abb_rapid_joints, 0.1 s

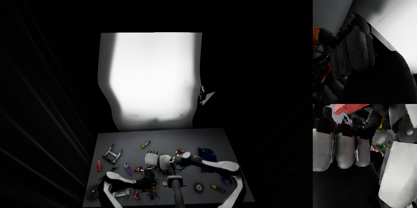R joints -34 -77 73 -92 29 -14, 408 -31 47, -11 -3 -99, -14 -99 5, 15, tips 32 94 73, 33 53 78, 25 75 10, 40 75 -2, 55 74 -17. L joints 51 -88 66 -47 -74 110, 464 61 29, 29 -64 -71, 90 -7 43, 19, tips 35 -96 68, 35 -50 70, 16 -73 11, 31 -72 -4, 44 -72 -18. Camera -56 55 1193, 70 -2 -71, -4 -100 -2
T_ROB_R: MoveAbsJ [-34.2,-77.1,72.7,-91.7,28.6,-13.7], vmax, fine, tool0;
T_ROB_R: g_MoveTo 14.7;
T_ROB_R: Set_thumb [31.8,94.3,72.9];
T_ROB_R: Set_index [32.9,53.0,78.3];
T_ROB_R: Set_middle [24.8,74.8,9.9];
T_ROB_R: Set_ring [40.1,74.7,-1.6];
T_ROB_R: Set_little [55.1,74.2,-17.5];
T_ROB_L: MoveAbsJ [50.6,-88.4,66.3,-47.4,-73.8,109.9], vmax, fine, tool0;
T_ROB_L: g_MoveTo 19.1;
T_ROB_L: Set_thumb [35.1,-95.8,68.2];
T_ROB_L: Set_index [34.6,-49.5,70.1];
T_ROB_L: Set_middle [16.2,-72.7,10.9];
T_ROB_L: Set_ring [30.5,-72.4,-3.5];
T_ROB_L: Set_little [43.9,-71.9,-17.8];

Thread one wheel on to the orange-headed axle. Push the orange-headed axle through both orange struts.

T_ROB_R: MoveAbsJ [-34.2,-77.2,72.6,-91.7,28.4,-13.7], vmax, fine, tool0;
T_ROB_R: g_MoveTo 27.5;
T_ROB_R: Set_thumb [31.9,94.6,72.8];
T_ROB_R: Set_index [32.9,52.7,78.4];
T_ROB_L: MoveAbsJ [50.8,-88.4,66.1,-47.3,-73.9,109.7], vmax, fine, tool0;
T_ROB_L: g_MoveTo 0.0;
T_ROB_L: Set_thumb [35.0,-96.0,68.2];
